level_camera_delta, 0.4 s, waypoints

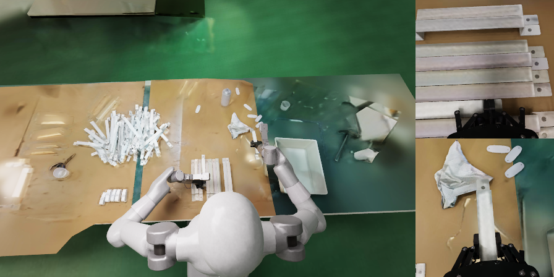R 302 1080 454, -4 78 62, 100 0 6, 23. L -27 1197 222, 61 79 3, 6 0 -100, 0. Camera 1231, 0 91 41, 100 0 0

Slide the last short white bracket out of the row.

R553488487500499499488 L499500530500500500500
